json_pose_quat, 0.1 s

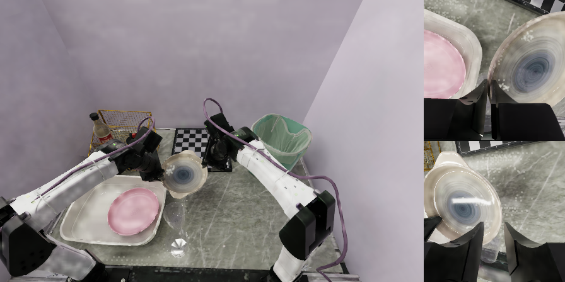R 333 -55 232, 48 26 -84, -6 -94 -33, 30. L 303 129 191, 49 -9 -87, 30 -92 26, 6. Camera -99 -64 803, 70 0 -71, 3 -100 2
{"right": {"position": [0.333, -0.055, 0.232], "rotation": [0.156, -0.955, 0.071, -0.240], "gripper": 0.030}, "left": {"position": [0.303, 0.129, 0.191], "rotation": [0.090, 0.950, 0.179, 0.239], "gripper": 0.006}}

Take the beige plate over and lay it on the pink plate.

{"right": {"position": [0.302, -0.070, 0.220], "rotation": [0.069, -0.977, 0.027, -0.199]}, "left": {"position": [0.308, 0.161, 0.213], "rotation": [0.142, 0.930, 0.188, 0.282], "gripper": 0.000}}
